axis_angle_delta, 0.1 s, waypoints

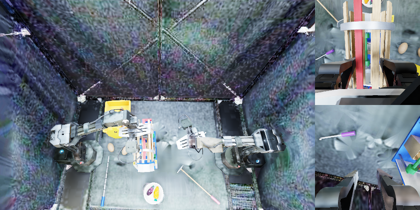R 54 -154 240, 33 11 -94, -35 94 -1, 30. L 33 88 338, -15 -19 -97, -7 98 -18, 43. Camera -225 -6 1236, 45 2 -89, 2 -100 -1

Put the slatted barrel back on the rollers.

right position: 0.0 0.1 0.0; gripper: 3.0
left position: 0.5 0.1 -0.3; rotation: -0.82 -0.05 0.57 1.3; gripper: 0.0
